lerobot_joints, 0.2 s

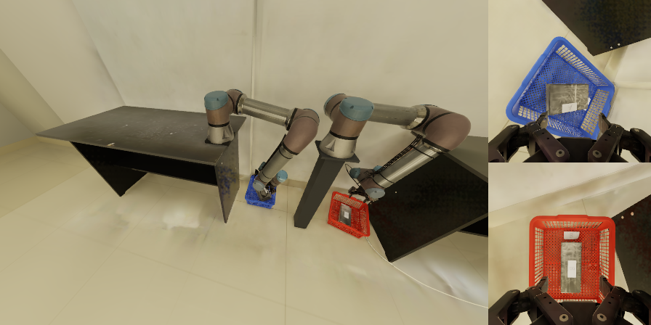R joints 4 5 103 -198 -90 -245, 161 -697 219, -1 1 -100, -35 -94 0, 88. L joints 346 7 106 -182 -69 -46, 156 -12 215, 43 23 -87, 77 41 49, 88. Camera -665 20 1112, 76 17 -62, 21 -98 0
{"right_j1.pos": 3.8, "right_j2.pos": 5.3, "right_j3.pos": 102.5, "right_j4.pos": -197.6, "right_j5.pos": -90.1, "right_j6.pos": -245.0, "right_grip.pos": 100, "left_j1.pos": 345.9, "left_j2.pos": 7.4, "left_j3.pos": 106.1, "left_j4.pos": -182.4, "left_j5.pos": -69.3, "left_j6.pos": -45.8, "left_grip.pos": 100}

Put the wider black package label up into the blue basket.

{"right_j1.pos": 3.8, "right_j2.pos": 5.3, "right_j3.pos": 102.5, "right_j4.pos": -197.6, "right_j5.pos": -90.1, "right_j6.pos": -245.0, "right_grip.pos": 100, "left_j1.pos": 346.0, "left_j2.pos": 7.2, "left_j3.pos": 106.3, "left_j4.pos": -182.4, "left_j5.pos": -69.3, "left_j6.pos": -45.7, "left_grip.pos": 100}
